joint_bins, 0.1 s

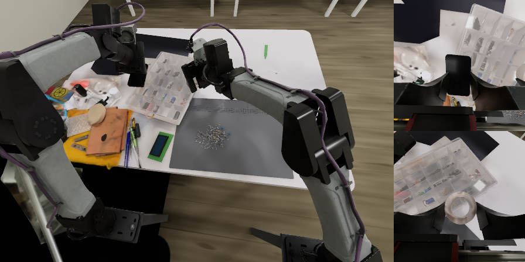R joints 36 144 118 -2 -8 -4, 540 99 82, 63 62 -46, 70 -71 0, 76. L joints 1 119 100 -30 -2 -2, 529 327 120, 64 5 -76, 7 -100 -1, 54. Camera 62 2 564, 45 12 -89, 13 -99 -7

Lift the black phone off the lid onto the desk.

125 126 124 131 130 129 184 132 132 135 125 134 136 106
